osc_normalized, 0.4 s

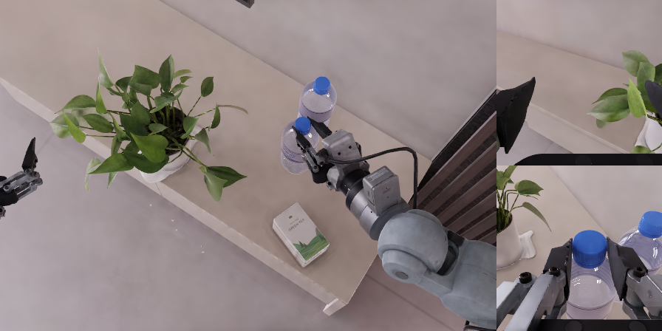R 499 -140 209, 86 31 -40, 34 -94 0, 29. L 544 339 287, 93 -24 -28, -26 -97 0, 92. Camera 129 30 1197, 31 -6 -95, -20 -98 0

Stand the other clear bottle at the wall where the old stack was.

[-0.066, -0.466, 0.003, 0.000, -0.006, -0.416, 0.67, 0.000, 0.000, 0.000, 0.000, 0.000, 0.000, -1.00]
